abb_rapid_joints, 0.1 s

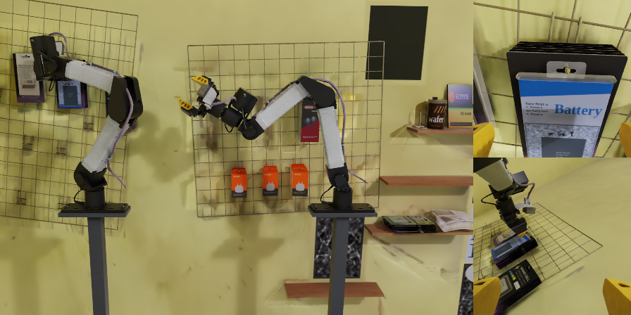R joints 82 103 62 71 2 -70, 76 104 576, 15 85 51, 27 -53 80, 75. L joints 67 55 70 -24 65 6, 230 556 627, 100 4 -7, 4 -100 4, 92. Camera -1370 -4 667, 98 -4 -21, -3 -100 1
T_ROB_R: MoveAbsJ [82.1,102.7,62.0,71.0,1.8,-70.3], vmax, fine, tool0;
T_ROB_R: g_MoveTo 74.5;
T_ROB_L: MoveAbsJ [67.2,54.9,70.3,-24.4,64.9,5.5], vmax, fine, tool0;
T_ROB_L: g_MoveTo 91.9;

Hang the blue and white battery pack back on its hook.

T_ROB_R: g_MoveTo 75.7;
T_ROB_L: MoveAbsJ [70.3,54.4,71.5,-26.4,70.1,7.9], vmax, fine, tool0;
T_ROB_L: g_MoveTo 92.0;
